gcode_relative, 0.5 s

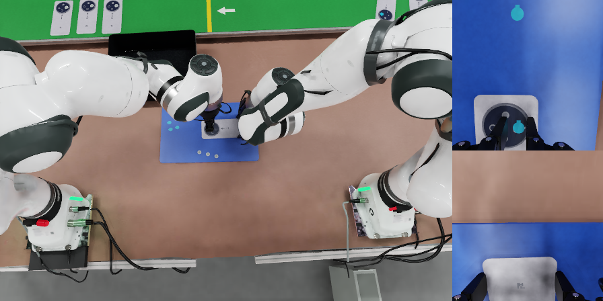R 258 -75 9, 0 27 -96, -100 -1 0, 73. L 270 33 28, -2 1 -100, 100 2 -2, 23. Camera -158 -8 1029, 31 -1 -95, -4 -100 0

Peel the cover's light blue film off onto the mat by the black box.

T1 G91 G1 X0.0 Y0.0 Z0.0 A0.0 B0.0 C0.0 S59.5
T2 G91 G1 X-0.2 Y0.4 Z-2.0 A0.0 B0.0 C0.0 S22.7
